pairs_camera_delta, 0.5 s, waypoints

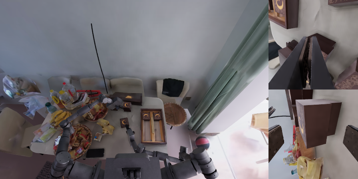R -73 402 1261, -36 -43 83, 8 87 48, 78. L -132 194 1339, 57 43 69, -79 53 32, 1. Camera 1303, -1 -66 -75

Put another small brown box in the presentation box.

R: position x=-24 y=-32 z=+58 rotation rx=-0.1 ry=+0.1 rz=-0.1 grip=-1 | L: position x=-1 y=+4 z=+1 rotation rx=-0.5 ry=+0.0 rz=+0.2 grip=+1
